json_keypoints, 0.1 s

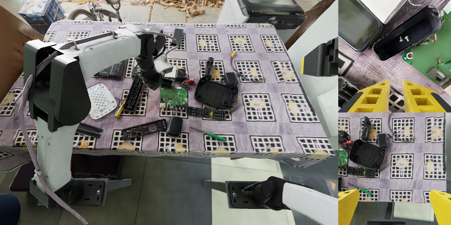R 275 -358 308, 46 0 -89, 0 -100 0, 94. L 418 66 37, 6 -9 -99, -76 -65 1, 15. Camera 54 -5 542, 42 0 -91, 2 -100 0
{"right": {"points": [220.5, -358.0, 415.2, 275.6, -300.9, 308.6, 275.1, -414.8, 308.2]}, "left": {"points": [410.1, 77.2, 156.1, 404.4, 55.0, 37.0, 431.0, 77.8, 36.7]}}

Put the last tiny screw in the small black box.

{"right": {"points": [220.5, -357.9, 415.3, 275.7, -300.7, 308.8, 275.3, -414.7, 308.5]}, "left": {"points": [409.2, 85.7, 176.1, 410.4, 63.4, 57.0, 436.3, 86.9, 58.0]}}
